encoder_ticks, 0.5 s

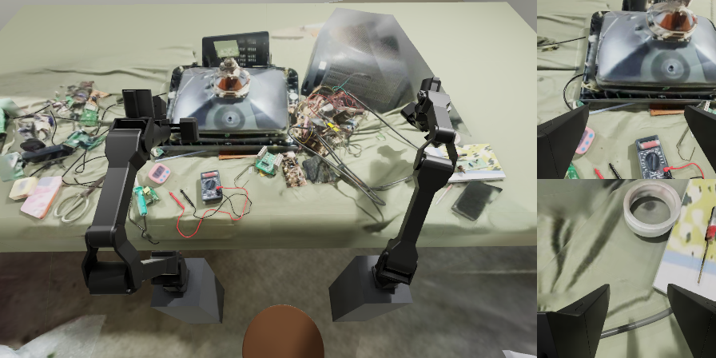R joints -19 136 122 -51 22 41, 504 -555 88, 24 -48 -84, -90 -43 -1, 50. L joints 0 69 75 -45 1 -1, 349 305 294, 78 -3 -63, -1 -100 3, 86. Camera -199 40 874, 54 -1 -84, -2 -100 0
1828,3599,3436,1464,2300,2510,50,2048,2834,2899,1538,2064,2039,86

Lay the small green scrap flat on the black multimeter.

1984,3553,3336,1533,2270,2444,50,2048,2834,2899,1538,2064,2039,86
